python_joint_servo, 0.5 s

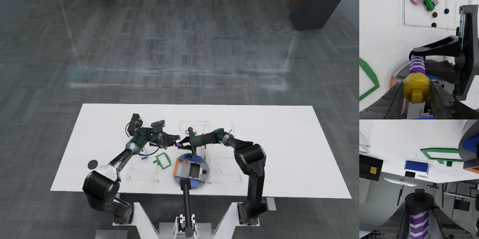R joints 22 116 -64 83 59 35, 319 24 108, -4 89 -45, -98 -13 -18, 19. L joints -26 88 -64 -26 48 -19, 298 72 183, 22 -43 -87, 1 -89 45, 28. Camera -110 8 1059, 53 2 -85, 1 -100 -2
right.servo_j([0.378, 2.031, -1.121, 1.454, 1.024, 0.613])
right.gripper.move(0.019)
left.servo_j([-0.456, 1.530, -1.122, -0.446, 0.835, -0.325])
left.gripper.move(0.028)

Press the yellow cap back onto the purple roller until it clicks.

right.gripper.move(0.000)
left.servo_j([-0.478, 1.571, -1.110, -0.453, 0.780, -0.308])
left.gripper.move(0.000)
